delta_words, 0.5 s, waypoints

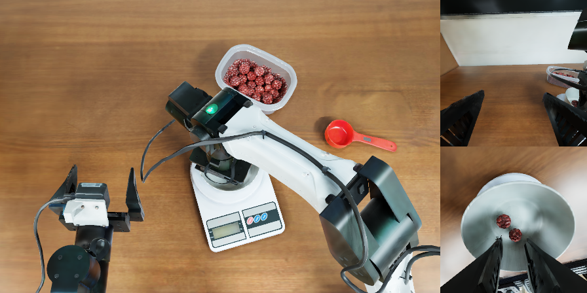R -6 820 250, 1 100 -1, 91 -1 -42, 29. L -207 726 214, 1 10 99, 100 2 -1, 95. Camera 897, -1 94 34, 100 1 0

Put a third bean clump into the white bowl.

R right 6 up 73 away 28 tipaway 4 cw 2 open 9 L tipaway 0
